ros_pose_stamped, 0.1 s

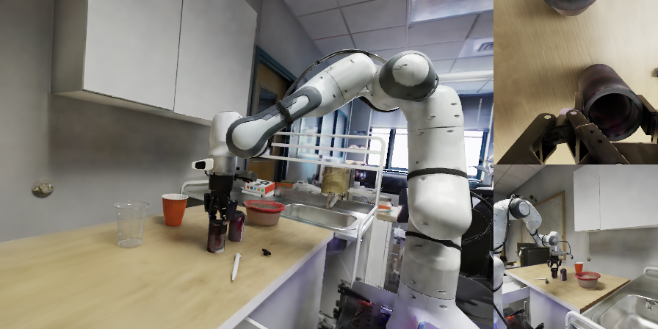R 531 179 222, -2 2 -100, -97 25 3, 55. Camera 85 741 464, 54 -84 -6, -83 -54 9
pose: {position: {x: 0.5312, y: 0.1786, z: 0.2218}, orientation: {x: 0.612, y: -0.791, z: -0.014, w: 0.005}}
gripper: {position: 0.0546}

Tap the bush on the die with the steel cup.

pose: {position: {x: 0.5312, y: 0.1801, z: 0.2118}, orientation: {x: 0.609, y: -0.794, z: -0.001, w: 0.002}}
gripper: {position: 0.0146}
